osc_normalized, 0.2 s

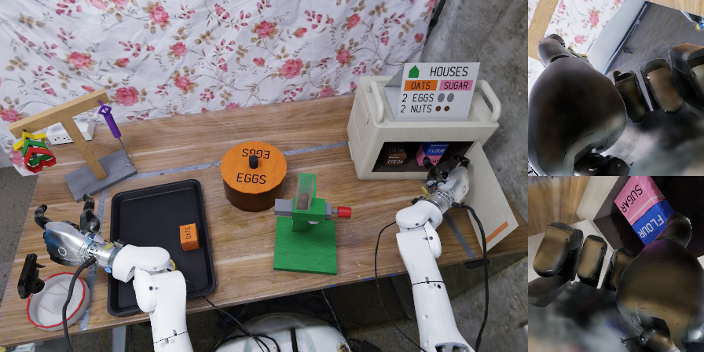R 588 -513 127, 95 -15 -28, 15 99 0, 73, tips -7 -130 242, -7 -219 242, 9 -149 145, 31 -153 139, 49 -153 126. L 551 492 198, 94 20 -27, -21 98 0, 81, tips -42 127 229, -44 223 226, -17 158 128, 3 162 122, 21 171 111. Camera 48 100 885, 60 -10 -80, -16 -99 0

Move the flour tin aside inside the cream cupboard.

[0.002, -0.007, 0.006, 0.002, -0.003, -0.006, -0.59, 0.000, 0.000, 0.000, 0.000, 0.000, 0.000, 0.000, 0.000, 0.000, 0.000, 0.000, 0.000, 0.000, 0.000, 0.000, 0.000, 0.000, 0.000, 0.000, 0.000, 0.000, -0.76, 0.000, 0.000, 0.000, 0.000, 0.000, 0.000, 0.000, 0.000, 0.000, 0.000, 0.000, 0.000, 0.000, 0.000, 0.000]
